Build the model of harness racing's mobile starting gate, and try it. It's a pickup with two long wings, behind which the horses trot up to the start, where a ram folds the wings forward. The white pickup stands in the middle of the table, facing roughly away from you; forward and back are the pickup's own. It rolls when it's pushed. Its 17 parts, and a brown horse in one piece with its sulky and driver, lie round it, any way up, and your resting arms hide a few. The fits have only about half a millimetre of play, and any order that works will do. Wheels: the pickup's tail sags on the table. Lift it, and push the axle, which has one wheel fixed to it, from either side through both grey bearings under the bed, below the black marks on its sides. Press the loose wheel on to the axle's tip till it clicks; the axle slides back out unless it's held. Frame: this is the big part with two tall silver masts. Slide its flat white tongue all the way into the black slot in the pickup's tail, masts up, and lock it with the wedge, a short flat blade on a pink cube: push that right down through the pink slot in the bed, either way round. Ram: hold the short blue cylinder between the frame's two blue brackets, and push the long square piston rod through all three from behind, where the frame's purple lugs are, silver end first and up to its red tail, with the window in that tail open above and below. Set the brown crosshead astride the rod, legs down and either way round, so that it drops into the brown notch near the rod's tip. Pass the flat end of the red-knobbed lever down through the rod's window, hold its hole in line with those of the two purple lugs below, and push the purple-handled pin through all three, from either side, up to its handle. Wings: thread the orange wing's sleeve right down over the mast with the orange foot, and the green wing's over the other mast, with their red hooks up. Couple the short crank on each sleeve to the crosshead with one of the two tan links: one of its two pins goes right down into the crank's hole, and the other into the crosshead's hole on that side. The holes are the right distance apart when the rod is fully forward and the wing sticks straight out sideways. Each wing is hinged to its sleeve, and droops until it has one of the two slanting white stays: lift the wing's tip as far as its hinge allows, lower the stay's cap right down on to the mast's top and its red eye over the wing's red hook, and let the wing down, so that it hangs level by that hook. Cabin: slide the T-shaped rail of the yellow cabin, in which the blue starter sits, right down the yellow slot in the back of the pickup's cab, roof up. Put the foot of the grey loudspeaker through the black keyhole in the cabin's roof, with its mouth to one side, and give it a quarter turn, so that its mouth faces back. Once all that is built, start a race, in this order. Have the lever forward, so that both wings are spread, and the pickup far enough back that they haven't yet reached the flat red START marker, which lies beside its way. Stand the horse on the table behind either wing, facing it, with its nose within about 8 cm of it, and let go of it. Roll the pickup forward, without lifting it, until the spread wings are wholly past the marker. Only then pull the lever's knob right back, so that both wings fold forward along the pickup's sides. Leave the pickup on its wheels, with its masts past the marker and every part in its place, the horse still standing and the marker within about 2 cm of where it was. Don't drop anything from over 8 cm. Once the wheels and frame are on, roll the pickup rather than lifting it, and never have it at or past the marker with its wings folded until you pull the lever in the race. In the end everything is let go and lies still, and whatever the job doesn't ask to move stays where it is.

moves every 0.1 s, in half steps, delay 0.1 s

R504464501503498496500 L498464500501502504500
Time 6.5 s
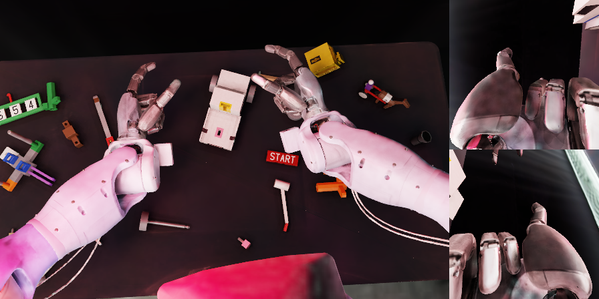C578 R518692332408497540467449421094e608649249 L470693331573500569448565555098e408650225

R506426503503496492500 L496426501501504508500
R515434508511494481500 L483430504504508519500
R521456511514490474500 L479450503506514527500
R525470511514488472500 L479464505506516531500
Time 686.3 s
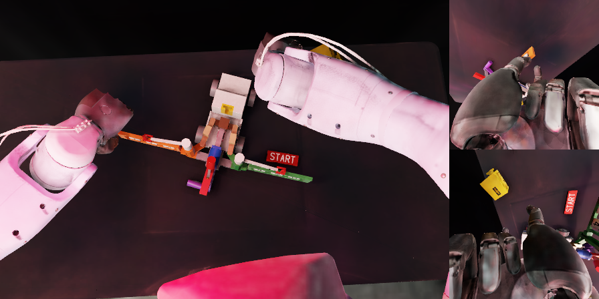C578 R536699338554580526554490417071e577611268 L443704304480598510519494598016e395629216

R520508515505506495500
R520510517507508493500
R520510517507508493500
R518510515505508495500
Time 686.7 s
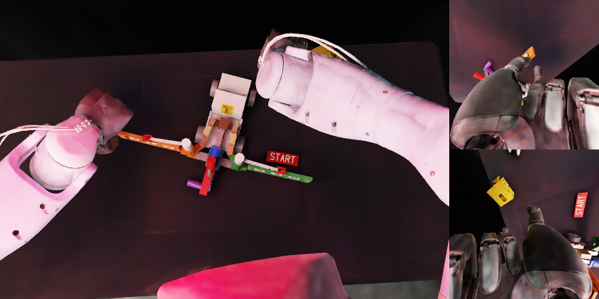C578 R540701341559576527550492414071e576613268 L443704304480598510519494598016e395629216

R520510515505508495500
R520510515505506493500
R518510515505506493500
R518508515505506493500
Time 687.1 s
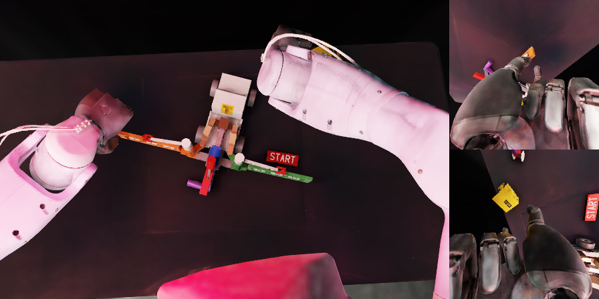C578 R544703345564572526545493411071e574616269 L443704304480598510519494598016e395629216

R520508515505508493500
R518508515505508495500
R511506508
R511506508503504496500
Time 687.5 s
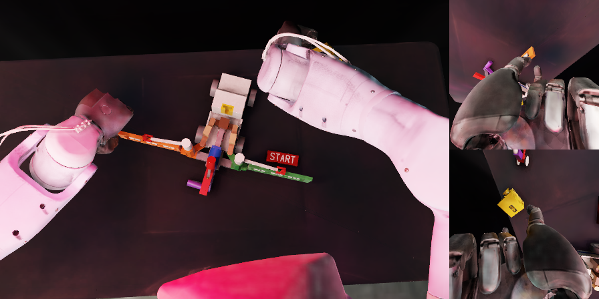C578 R548704348568569526540495408071e572619269 L443704304480598510519494598016e395629216

R513508510505504495500
R511508508504504497500
R511506510503504496500
R511506510503504496500
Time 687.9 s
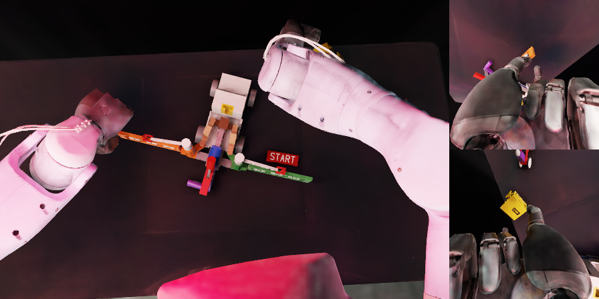C578 R550705350571566526537496407071e571621269 L443704304480598510519494598016e395629216

R509508505
R509506505502502498500
R507506505
R505506505502502498500
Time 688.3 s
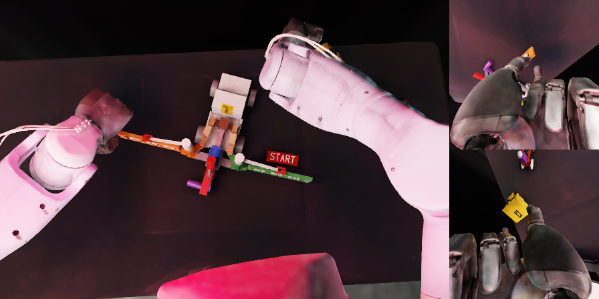C578 R552706351572564525535497406071e570623270 L443704304480598510519494598016e395629216

R505506505
R506506503500502498500
R506504503
R504504503500502498500
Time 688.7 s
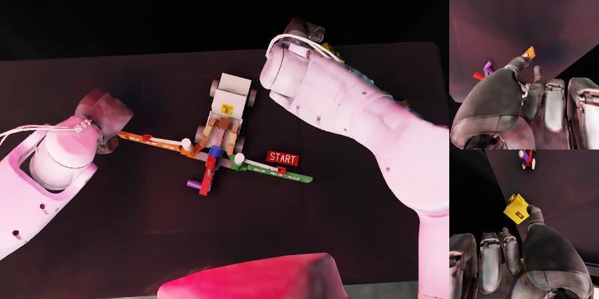C578 R553707352573563525534498406071e569624270 L443704304480598510519494598016e395629216

R504504503
R504504501
R504504503
R504506503502500498500
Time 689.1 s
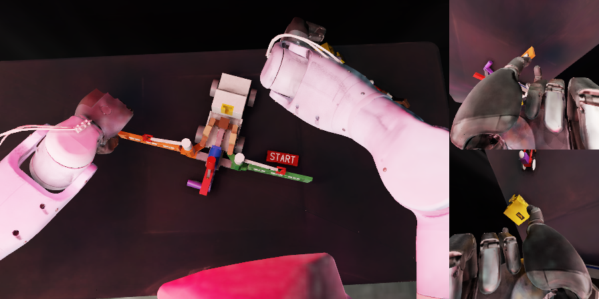C578 R554708352574563524533498406071e568625270 L443704304480598510519494598016e395629216

R504506503
R504506503
R504506503500502498500
R504506501
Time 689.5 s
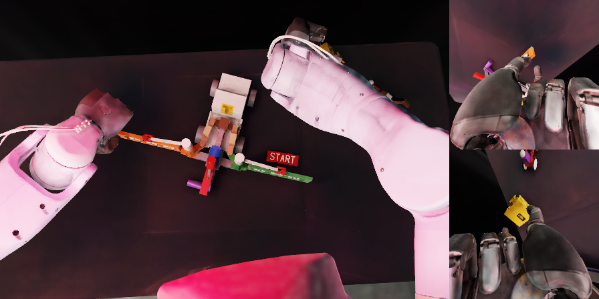C578 R555709353575562525533499405071e568627269 L443704304480598510519494598016e395629216

R504504501
R504502501
hold
hold
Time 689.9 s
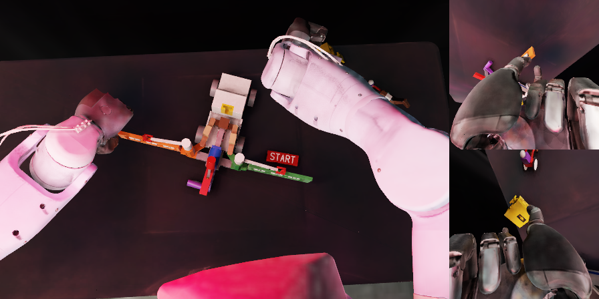C578 R556710353575561525532499405071e567628269 L443704304480598510519494598016e395629216

hold
R502508500
R506514503
R506516503
R506514501
R504512501
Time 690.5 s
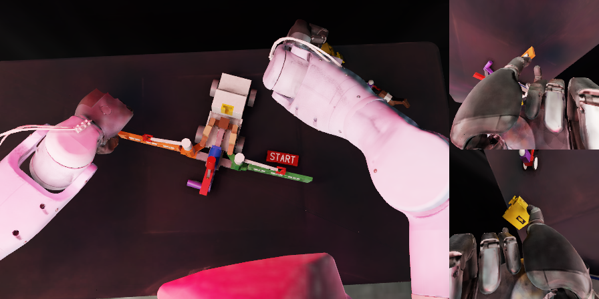C578 R557712354575561525532499405071e567630269 L443704304480598510519494598016e395629216

R504510501
R504510501
R504508501
R502508500
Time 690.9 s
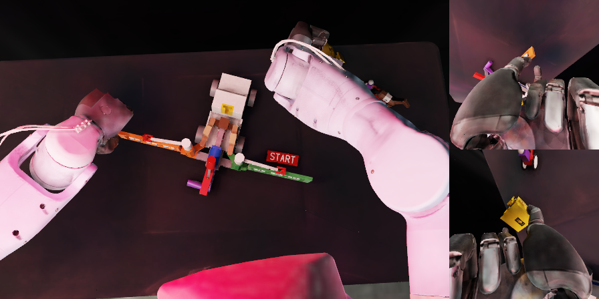C578 R558715354575561524532499405071e567631269 L443704304480598510519494598016e395629216

R502508502
R504506501
R504506501
R504506501
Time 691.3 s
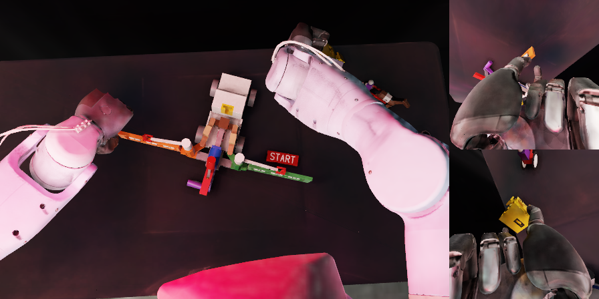C578 R558716354575561524532499405071e566632269 L443704304480598510519494598016e395629216

R502506500
R502506502
R502508500
R502506500
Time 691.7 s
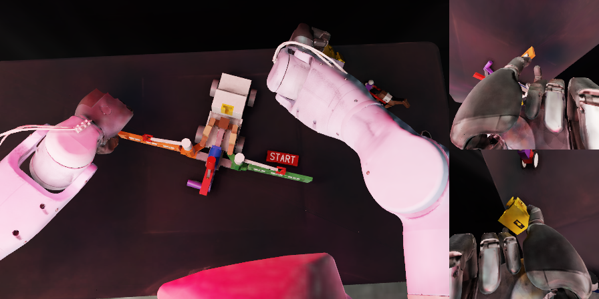C578 R559717354575561524532499405071e566634269 L443704304480598510519494598016e395629216

R502504500500502498490
R502506500500500498490
R502508500e504514497
R502504500
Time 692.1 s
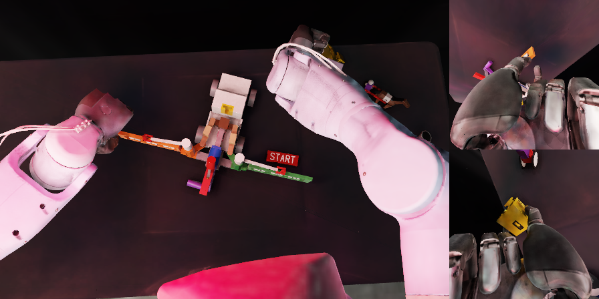C578 R559719354576561525532499405063e566635268 L443704304480598510519494598016e395629216

R502502498498502502460
R500500500498502500460
R500500500500500500460
R500500500500500500460
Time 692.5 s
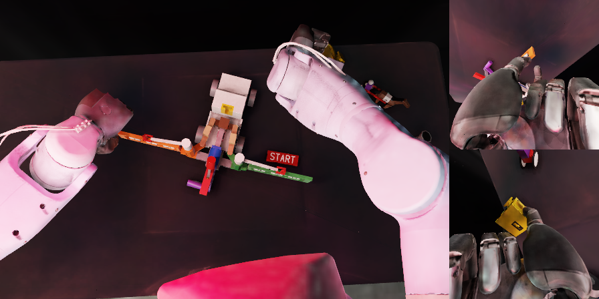C578 R560719354576561524532498405054e566636268 L443704304480598510519494598016e395629216

R502498500500500500460
hold
hold
hold
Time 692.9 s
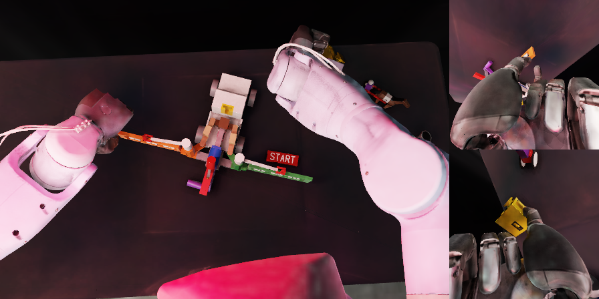C578 R560719354576561524532498405054e567634268 L443704304480598510519494598016e395629216

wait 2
R489464494498496502490
R480430487496490503490
R465426475495482509490
R450440463490476511490
R443446460490472513490
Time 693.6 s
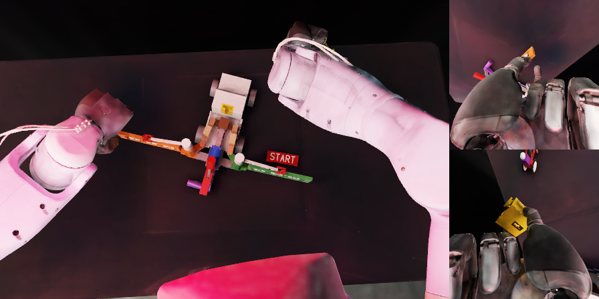C578 R553707350570565529542495409054e574622269 L443704304480598510519494598016e395629216

R441448458490470513490
R443450458488470513490
R441450460488470513490
R441448460490470513490
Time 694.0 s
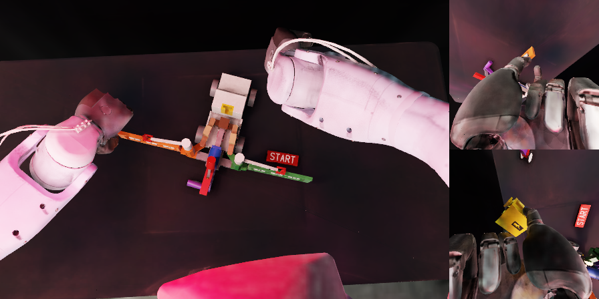C578 R541696341556574537561493421054e581609267 L443704304480598510519494598016e395629216

R441448458490472513490
R441448458490472513490
R441448458490470513490
R446452463490472511490
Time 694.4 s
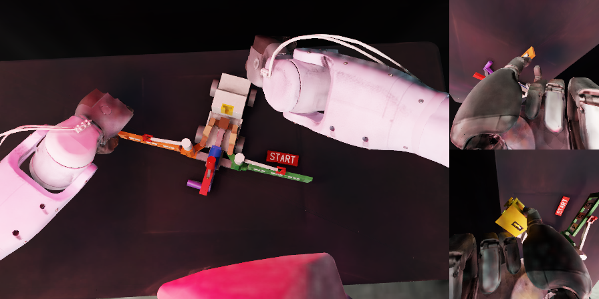C578 R528685332539582541578494437054e585601264 L443704304480598510519494598016e395629216

R450458465491474509490
R463472475493482507490
R476484485495488505490
R480490485495490505490
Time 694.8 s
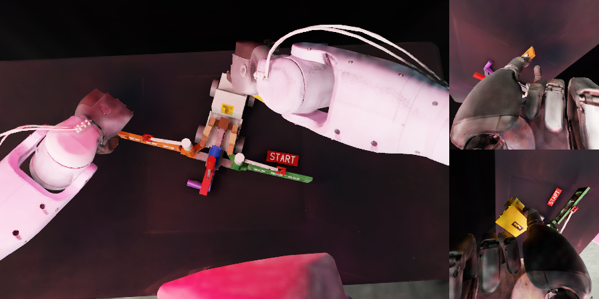C578 R519678326527587541587496451054e586596262 L443704304480598510519494598016e395629216

R478492485497490504490
R478498485497490504490
R478502483495488505490
R478506483495488505490
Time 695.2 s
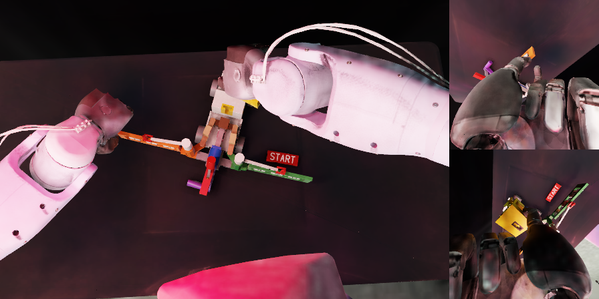C578 R514677323521589541591497458054e586596262 L443704304480598510519494598016e395629216

R480508485497490504490
R480510485497490504490
R480510485496490503490
R480510485496490503490
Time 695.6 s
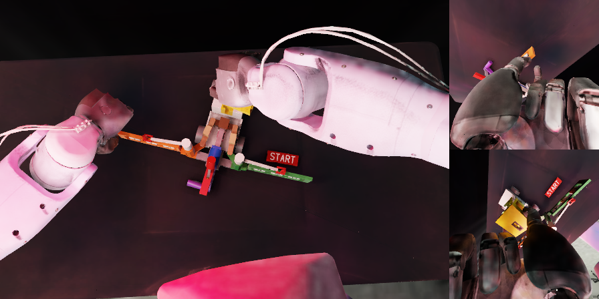C578 R510679320516590540594499465054e585597262 L443704304480598510519494598016e395629216

R480510487497490504490
R487508492497494504490
R489508492498496502490
R487508490498494502490
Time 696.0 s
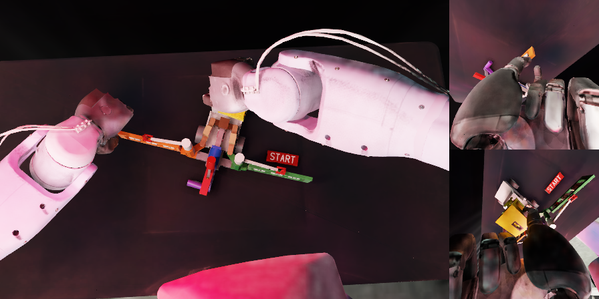C578 R506681318511592538595501470054e584598263 L443704304480598510519494598016e395629216

R487508490497494504490
R489508492497494504490
R491510493498494502490
R491510493
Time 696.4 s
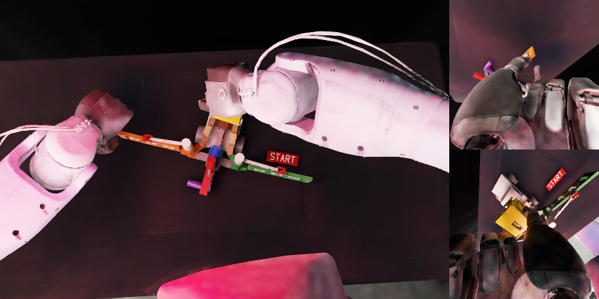C578 R504683316508593537597502474054e583600264 L443704304480598510519494598016e395629216

R491508495500496502490
R492508497
R494508497
R495506495500498502490
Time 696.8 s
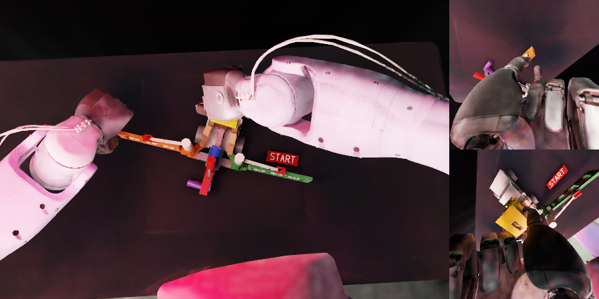C578 R503684315506593537597503476054e583601264 L443704304480598510519494598016e395629216

R496506497498496502490
R496508497
R496506497
R498504498
